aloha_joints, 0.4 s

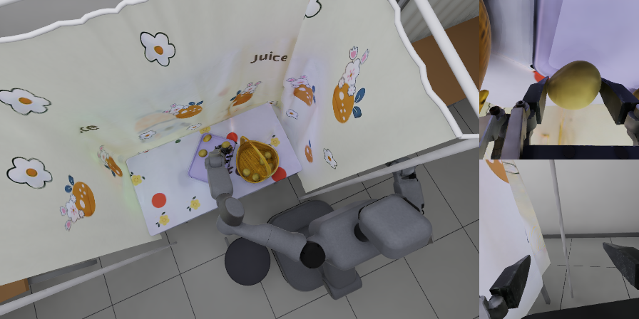R joints -98 64 74 135 40 -34 -24, 418 -328 233, 93 26 -26, 27 -96 0, 88. L joints 135 48 -63 -66 73 -19 -25, 669 329 39, 45 -35 -82, 46 88 -12, 56. Camera 233 404 1470, 22 -8 -97, -40 -92 -1
[2.359, 0.830, -1.098, -1.154, 1.271, -0.337, -0.429, 0.63, -1.717, 1.121, 1.287, 2.362, 0.692, -0.595, -0.425, 1.00]

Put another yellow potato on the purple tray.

[2.406, 0.842, -1.107, -1.117, 1.262, -0.307, -0.435, 0.78, -1.717, 1.121, 1.287, 2.362, 0.692, -0.595, -0.425, 1.00]
